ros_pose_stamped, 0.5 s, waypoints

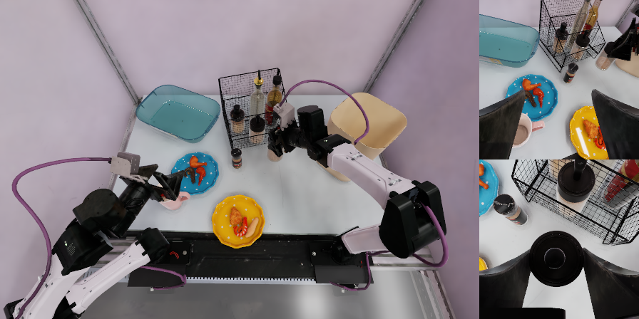R 355 -98 179, 61 57 -55, 69 -73 1, 62. L 167 224 310, 93 -36 -10, -33 -92 19, 86. Camera -124 8 849, 51 3 -86, 1 -100 -3
right_pose: {position: {x: 0.3545, y: -0.0976, z: 0.1785}, orientation: {x: -0.817, y: -0.327, z: -0.442, w: 0.173}}
right_gripper: {position: 0.0624}
left_pose: {position: {x: 0.1669, y: 0.2240, z: 0.3102}, orientation: {x: 0.739, y: -0.065, z: 0.644, w: 0.185}}
left_gripper: {position: 0.0856}

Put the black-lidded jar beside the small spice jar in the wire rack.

right_pose: {position: {x: 0.4179, y: -0.1247, z: 0.2590}, orientation: {x: -0.797, y: -0.227, z: -0.546, w: 0.127}}
right_gripper: {position: 0.0213}
left_pose: {position: {x: 0.1670, y: 0.2239, z: 0.3102}, orientation: {x: 0.739, y: -0.065, z: 0.644, w: 0.185}}
